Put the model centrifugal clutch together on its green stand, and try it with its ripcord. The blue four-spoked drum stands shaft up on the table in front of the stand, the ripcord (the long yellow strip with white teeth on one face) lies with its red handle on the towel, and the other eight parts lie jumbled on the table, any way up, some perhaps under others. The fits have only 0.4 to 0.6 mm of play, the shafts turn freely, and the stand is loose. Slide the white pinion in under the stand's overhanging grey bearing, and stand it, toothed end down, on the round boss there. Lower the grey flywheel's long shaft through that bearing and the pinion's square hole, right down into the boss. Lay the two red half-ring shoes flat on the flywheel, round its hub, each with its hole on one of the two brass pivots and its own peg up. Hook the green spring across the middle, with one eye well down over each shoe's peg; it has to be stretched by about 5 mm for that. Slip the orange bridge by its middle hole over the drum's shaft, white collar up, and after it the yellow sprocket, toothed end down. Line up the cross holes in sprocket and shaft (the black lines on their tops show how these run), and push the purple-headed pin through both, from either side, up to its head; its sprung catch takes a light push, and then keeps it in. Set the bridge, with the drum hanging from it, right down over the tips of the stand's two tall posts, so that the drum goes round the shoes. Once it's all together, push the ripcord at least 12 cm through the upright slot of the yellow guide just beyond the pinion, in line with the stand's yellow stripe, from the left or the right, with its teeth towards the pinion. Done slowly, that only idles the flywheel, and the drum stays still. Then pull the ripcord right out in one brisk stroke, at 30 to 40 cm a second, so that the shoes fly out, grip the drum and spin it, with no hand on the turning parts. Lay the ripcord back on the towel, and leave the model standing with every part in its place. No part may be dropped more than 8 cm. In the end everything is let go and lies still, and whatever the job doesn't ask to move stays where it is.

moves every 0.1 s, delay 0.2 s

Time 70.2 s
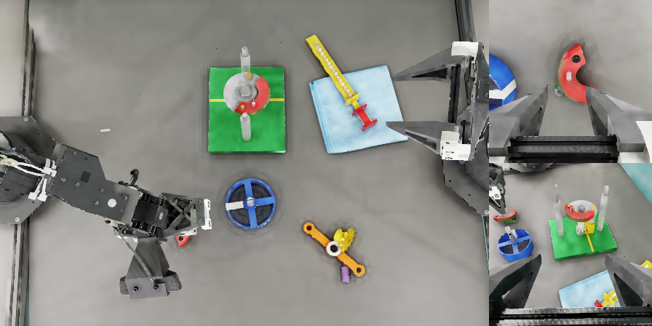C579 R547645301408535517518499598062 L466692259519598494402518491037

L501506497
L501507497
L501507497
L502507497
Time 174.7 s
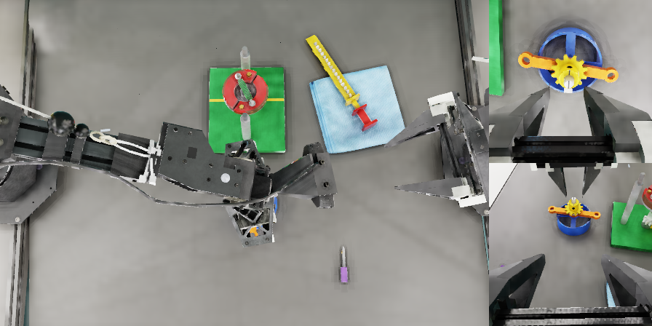C579 R547652277413547482479497598054 L498678269508600505520503402033

R496520466519477475500 L489499497514493469505
R496521466521476475496 L489499497507497470507
R496520467522476476500 L488501497502500473505
R496519468523476478495 L490503498500502481505
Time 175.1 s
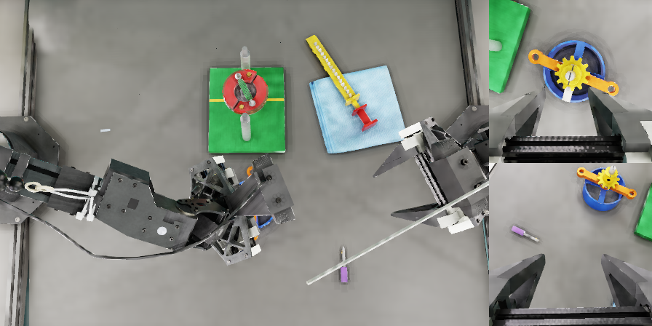C579 R545661265440576477450487586053 L495676267543587526540508409044

R497518468523476479500 L491506499500504488500
R496518468524476481500 L493508500501504496500
R496518467525476482500 L494509501502503500500
R496517467526477484500 L495509502
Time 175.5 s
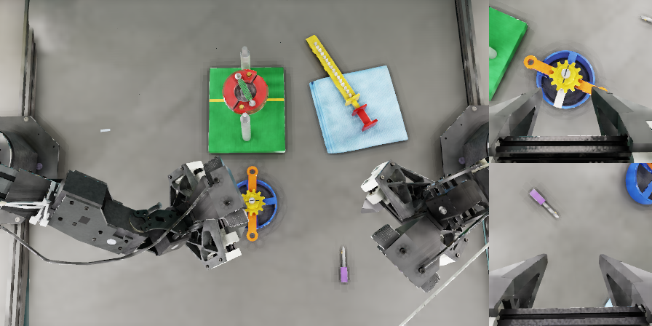C579 R544669255470595489425484564049 L493674266560576524540497408048

R496516467526477486500 L495510502502501502500
R495516467527478488495 L495510502501501503500
R494515466527478489495 L495509501501500503500
R494514467527480491495 L496508501
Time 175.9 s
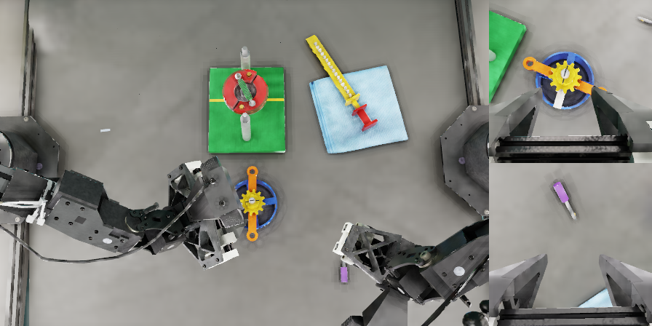C579 R542676245488599511410484540048 L493674266561576523539497408048

R494514469527482493500 L497506501
R496514476522485496500 L498505501
R497512482518488498500 L499504501
R498507491510493499500 L500504500
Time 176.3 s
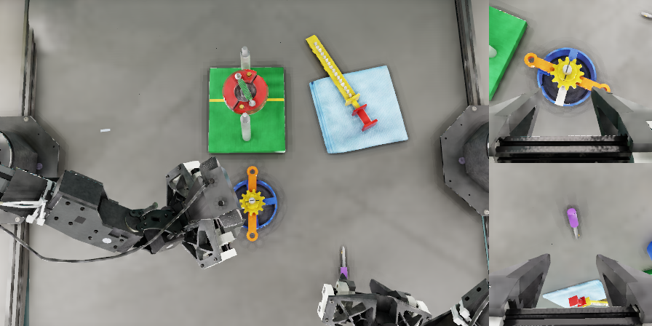C579 R540685234494591541402488514043 L492675266560577524539498408048

R499503498505496500500 L500503501
R499496500502497501500
R499491498
R499489498
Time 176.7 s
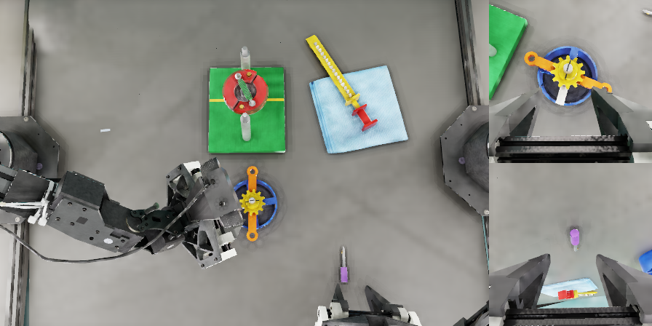C579 R539691231494585552401489505043 L492676266559577524539499408048

R500489498
R501489498
R501489498
R501489498
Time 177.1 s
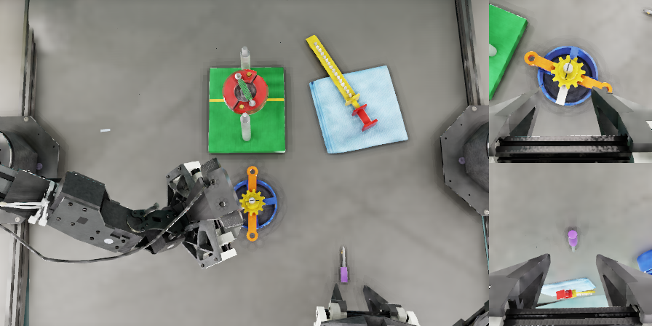C579 R539691231493585553401489504043 L492676266559577524539499408048

R501490498
R500491498
R500493499
R500496499
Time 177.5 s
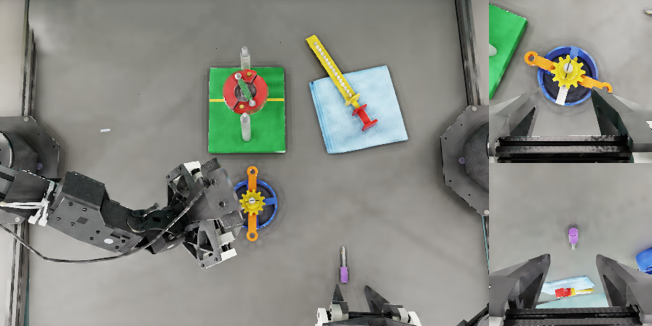C579 R539690231492585553401489503043 L492676266559577524539499408048

hold
hold
hold
hold
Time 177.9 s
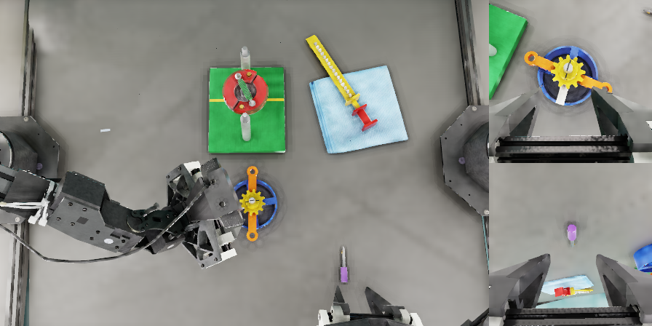C579 R539689231491585552401488503043 L492676266559577524539499408048

R498503503499501498495
R496506504499501496495
R494510507498501493489
R493513510498501490491
R497519515499501489490
R501523517500501489494
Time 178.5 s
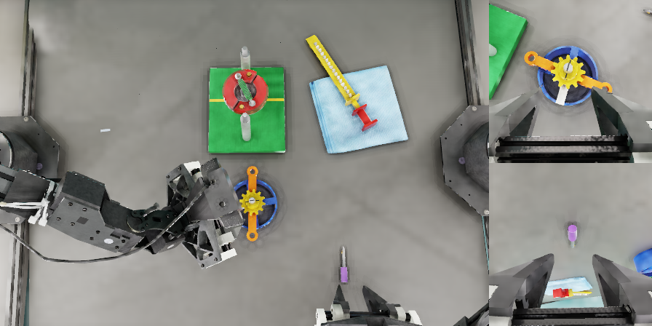C579 R538690232496586550400495501031 L492676266559577524539499408048

R502523515501501493500
R501522513501501496500
R501520511
R501518510
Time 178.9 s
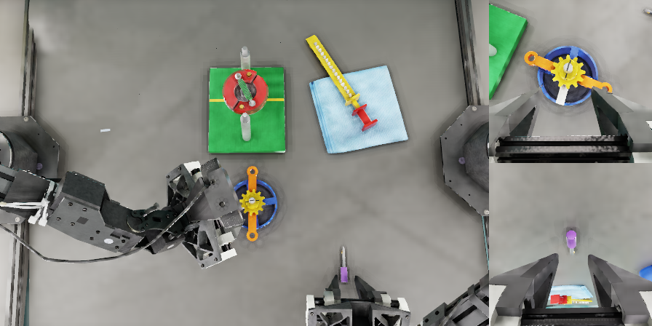C579 R538694235502587549400502501026 L492676266559577524539499408048

R501515509
R500512507
R500510506
R500508505
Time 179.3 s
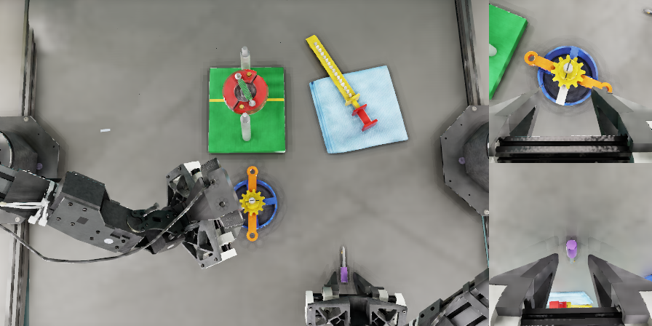C579 R538697236502588548400502501026 L492676266559577524539499408048

R500508505
R500508505
R500507505
R500507505
R500505504
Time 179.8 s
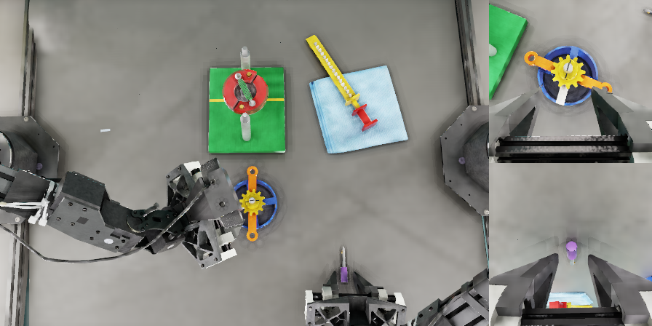C579 R538698236503587549400503501026 L492676266559577524539499408048

R500503503
R501503502
hold
hold
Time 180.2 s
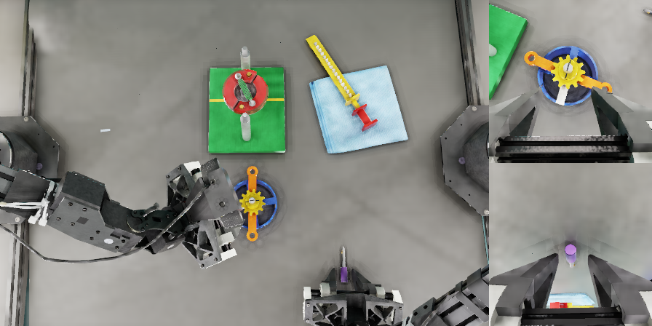C579 R538699237504587550400504502026 L492676266559577524539499408048

hold
hold
R500500500499500500474
R501500501500500500474
R500499500500500500487
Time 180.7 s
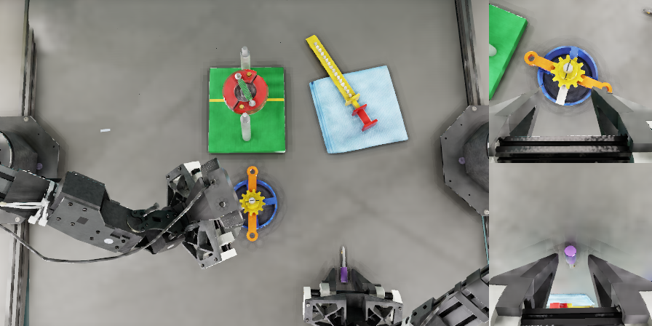C579 R538699238504587550400504502020 L492676266559577524539499408048

R501500500500500500491
R500499499499500500491
R500500500500500500491
R498490497499499501491
R495480494497500503491
R496472495497500502491
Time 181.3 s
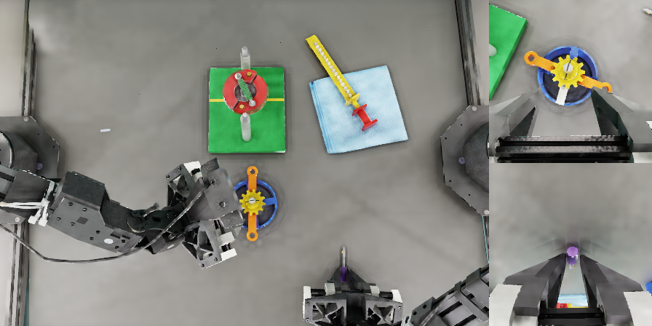C579 R538700238504587550400504502010 L492676266559577524539499408048

R498468497
R498473498499500501491
R498478497
R498487498
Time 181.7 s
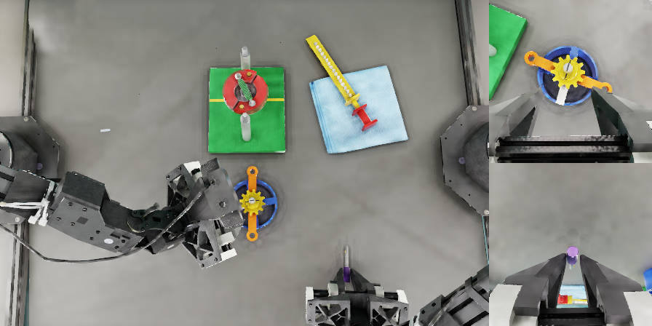C579 R538693238504587549400504501010 L492676266559577524539499408048

R497493499499500501491
R497495497
R498495497
R497495497
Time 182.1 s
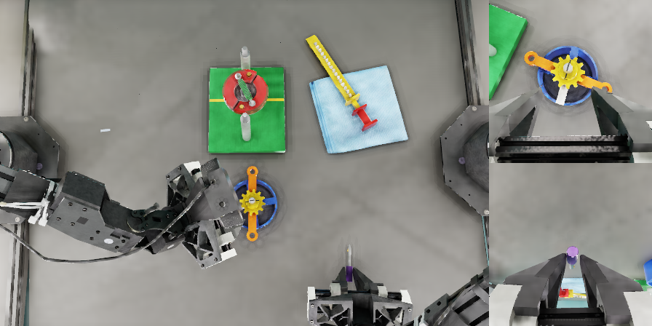C579 R539691238505586550400505501010 L492676266559577524539499408048

R497496497
R497496497
R497496497
R497497497
R498497499
R499498499
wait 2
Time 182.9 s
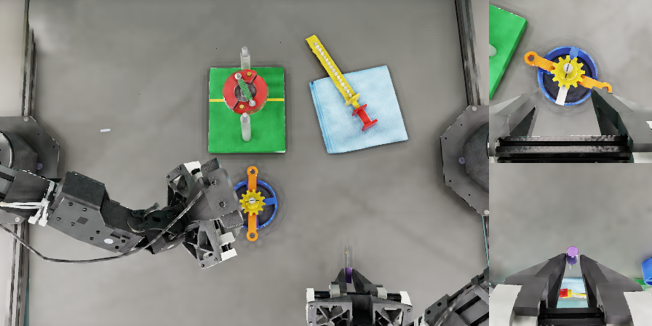C579 R538690238504587549400504501010 L492676266559577524539499408048

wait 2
R500500506500495500491 L503503502
R500501512500490500491 L506506503
R496500519500478500491 L508508504501500500493
R492499523499468501491 L509509504500499499493
R487498528500458501491 L508510503500500499493
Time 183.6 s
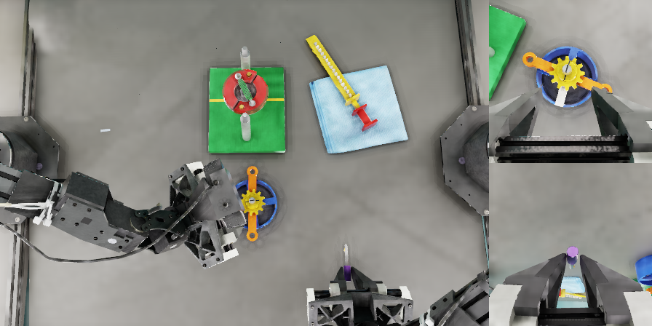C579 R537689239500587549400504492010 L493677266559577524538499408047

R485497532501452501491 L509511504
R486497535504450500491 L508511504
R486498536505450500491 L508510504
R486499537508450501491 L507509504
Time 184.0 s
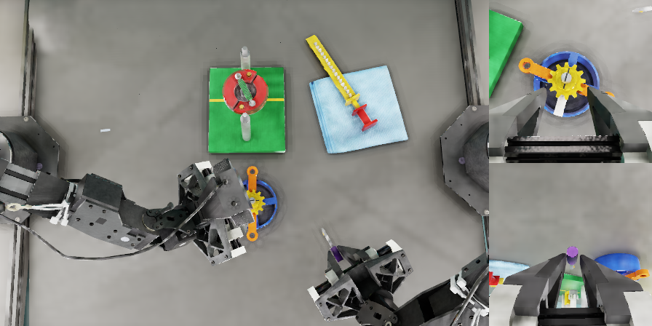C579 R532687248475588540418503442010 L496681267559577524538499408039

R486500537510450501491 L506508504
R487501537513451502491 L505507504
R487502537514453502491 L505505503
R488505530513461501491 L504504503
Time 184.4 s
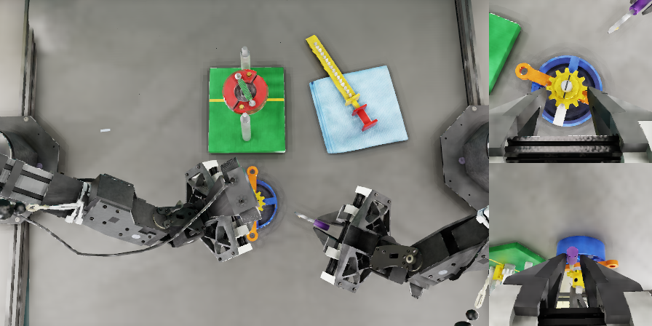C579 R525683262450584522476510404010 L498685268559577524538500408039

R490508524511469500491 L503502502
R491512512507481499491 L501501501
R489513504504490499491
R498514501503495497491
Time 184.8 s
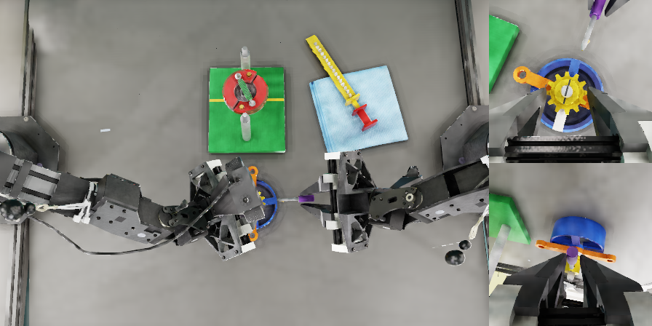C579 R519682271440579510513522403010 L499686269559577524538500408039

R504511502502498497491
R506510501502499497491
R506510501501499497491
R506511501501499497491
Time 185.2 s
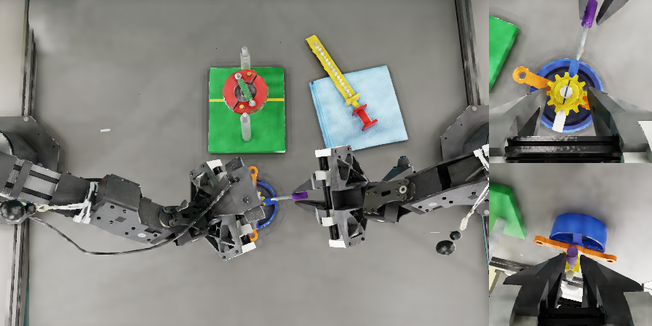C579 R518682271439579509517524404010 L499686269559577524538499408039

R506511502501499497491
R506511501501499497491
R505510501501500497491
R504509501
R503508501
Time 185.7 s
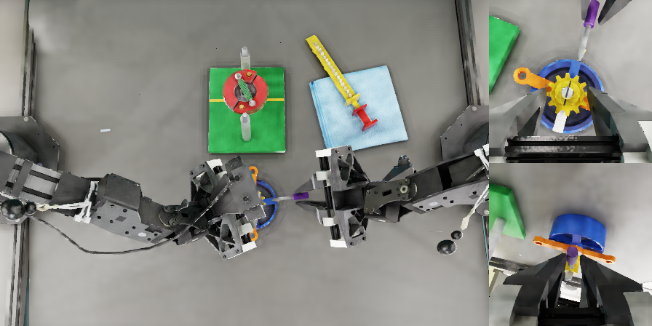C579 R518683271439579508518524404010 L499686269559577524538499408039

R502506501
R501503501
hold
hold
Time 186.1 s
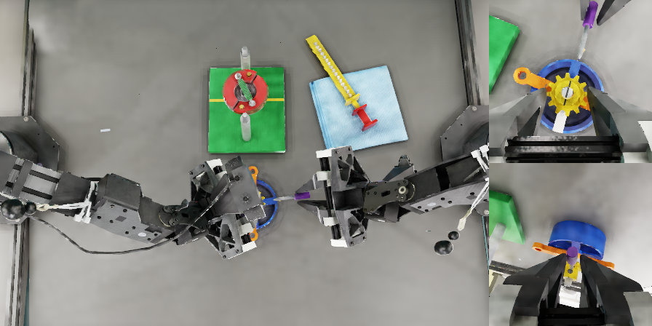C579 R519685271441580509518524405010 L499686269559577524538499408039

hold
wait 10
L500500500500500500461
L500500501500500500461
L500500501500500500476
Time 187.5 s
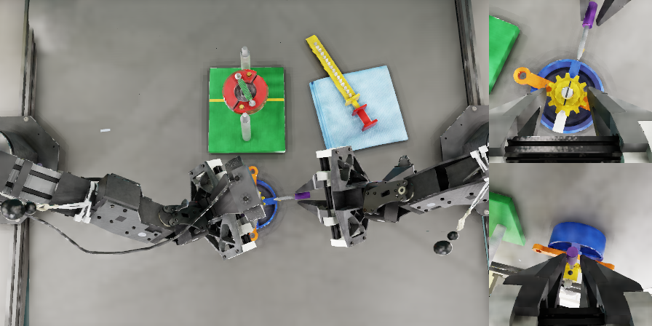C579 R519685271441580509518524405010 L499686269559577524538499408032

L500500500500500500478
L500501501500500501478
L500499500500500500478
hold
hold
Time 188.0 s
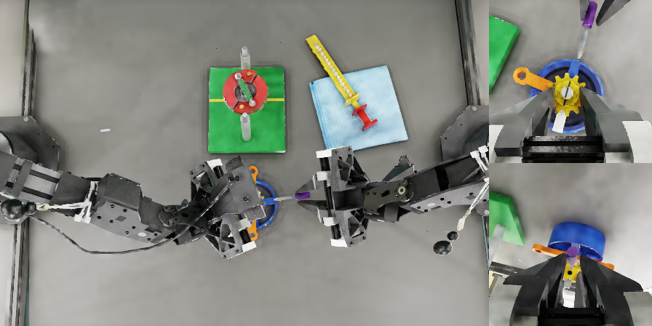C579 R519685271441580509518524405010 L499686269559577524538499408023

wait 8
R499500500
R497499500
R494500500
R490499499
R486498498
R485497497
R487496498
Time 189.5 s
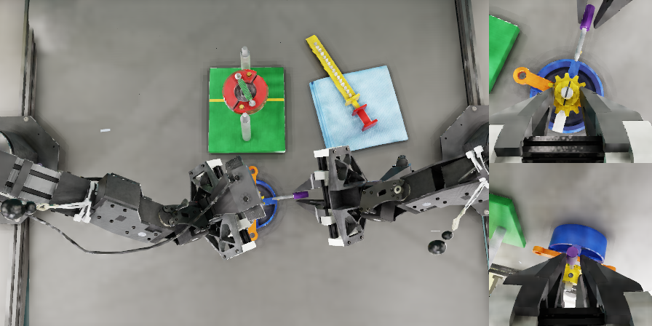C579 R517686272442581510518524405010 L499686269559577524538499408023

R489497498
R492496498
R493496498
R494496498
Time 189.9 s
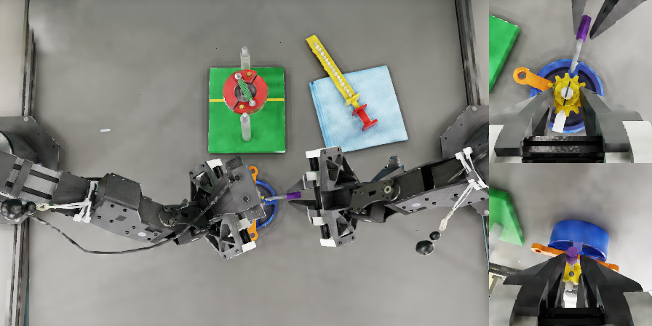C579 R515686272442581510518524405010 L499686269559577524539499408023

R495496497
R495496498
R496496499
R497498499
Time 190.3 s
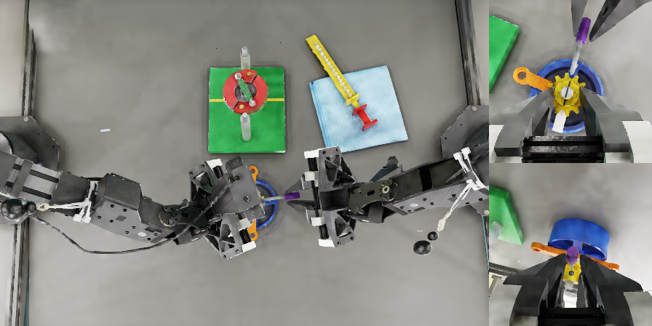C579 R514686272442581510518524405010 L499686269559577524539499408023

R498498499
R498498499
hold
hold
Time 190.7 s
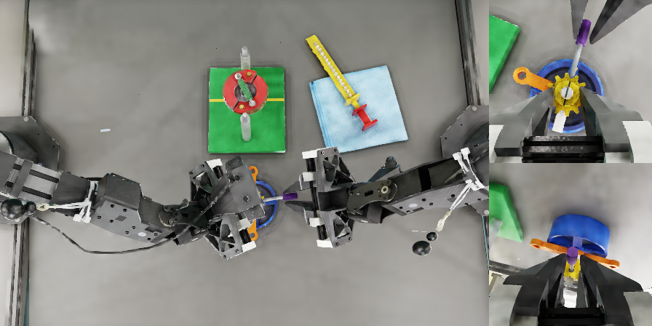C579 R514685271441580509518524405010 L499686269559577524539499408023

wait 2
R499501500500499501491
R498501500
R498501499
R498500500
R496500500
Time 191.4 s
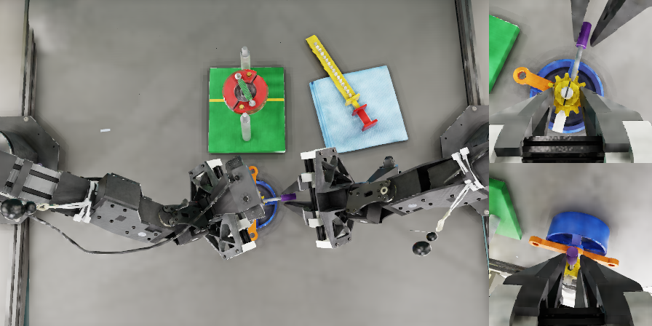C579 R513685271441580509519525405010 L499686269559577524539499408023

R496499500
R496500500
R496500500
R496500499
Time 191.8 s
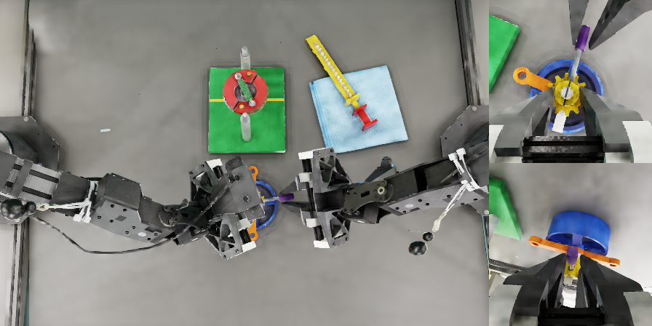C579 R512685271441580509519524405010 L499686269559577524539499408023

R496499499
R496500500
R495500499
R495500499
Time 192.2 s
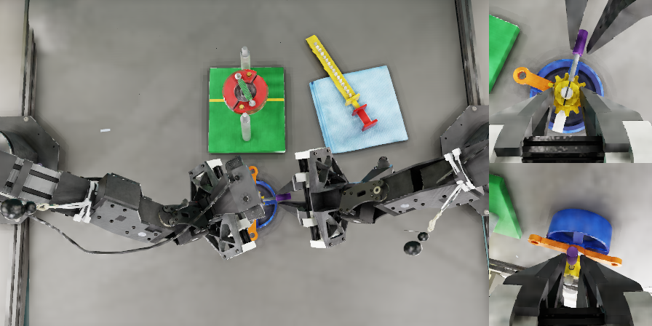C579 R510685271441580509518524405010 L499686269559577524539499408023

R494500499
R493500499
R493500499
R493500498
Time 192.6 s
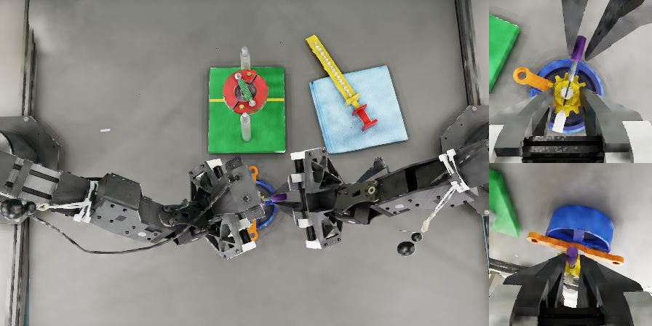C579 R508685271440580509518524405010 L499686269559577524539499408023

R492499499
R493499499
R494500499
R495500500
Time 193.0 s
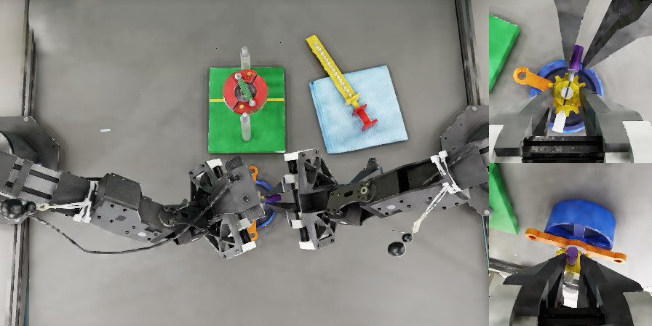C579 R506685270440580509518524405010 L499686269559577524539499408023

R495500499
R496499500
R497499499
R497500499
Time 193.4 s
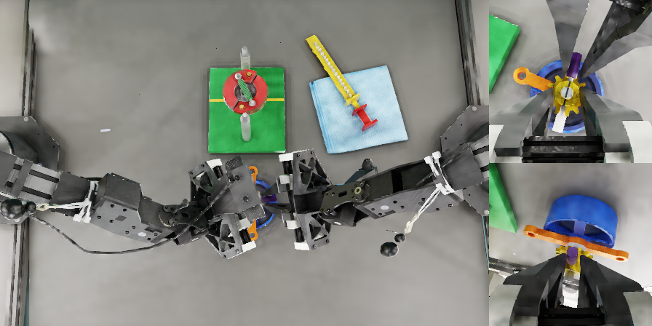C579 R504685270440580509518524405010 L499686269559577524539499408023

R497500499
R497499499
R497499499
R496499500
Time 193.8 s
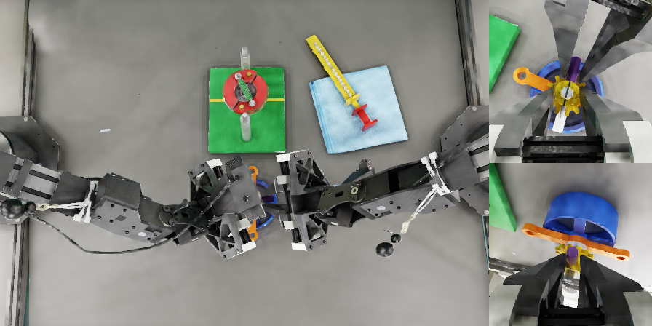C579 R503685270441580509518524405010 L499686269559577524539499408023

R496499499
R500500500
R500500500
hold
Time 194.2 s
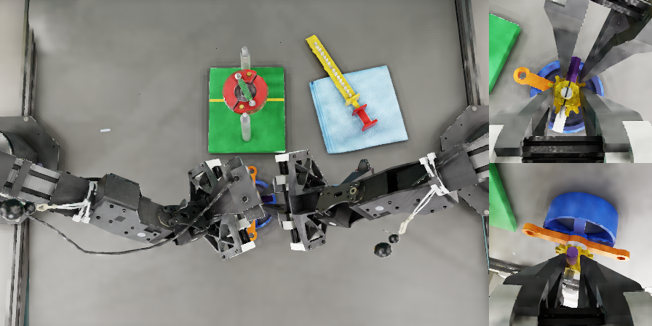C579 R503685270441580509518524405010 L499686269559577524539499408023

hold
R500500499500500500514
R500500500500500500510 L502500500
R500500500500500500507 L502500500
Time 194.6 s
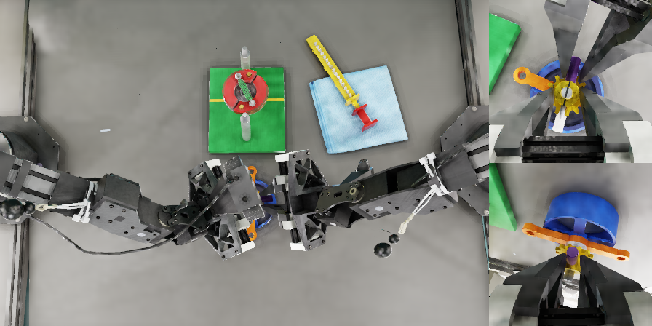C579 R503685270441580509518524405010 L499686269559577524539499408023

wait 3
R505497499
R510495498
R517492498499499500500
R522490499
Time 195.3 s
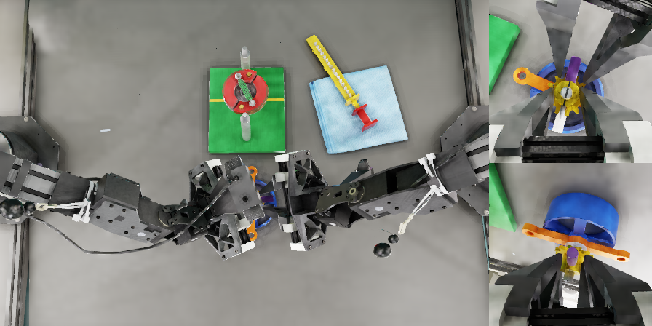C579 R503685270441580509518524405019 L499686269559577524538499408023

R520490499
R518493500
R511497500
R505499499
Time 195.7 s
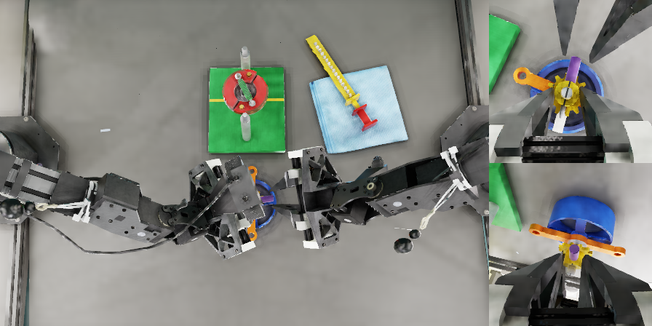C579 R509682271441580508518523404019 L499686269559577524538499408023

R504500498
R503500498
R503500498
R504501498
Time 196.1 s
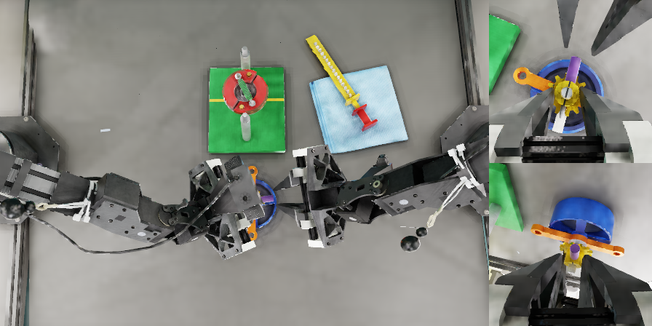C579 R509681271441580508518523404019 L499686269559577524539499408023

R504501498
R503500498
R502500498
hold
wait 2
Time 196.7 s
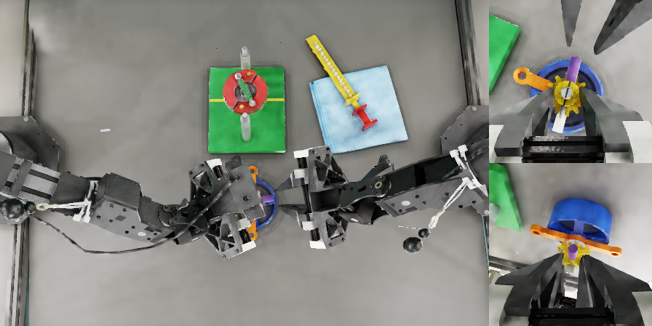C579 R510681271441580508519524405019 L499686269559577524539499408023

hold
R502497504496506501500
R504494508492511502500
R510490511483521503500 L501492500
R513487515476530504500 L502484500500500498490
R517484518469537506500 L502472502
R519483519465540506500 L502462505499499496490
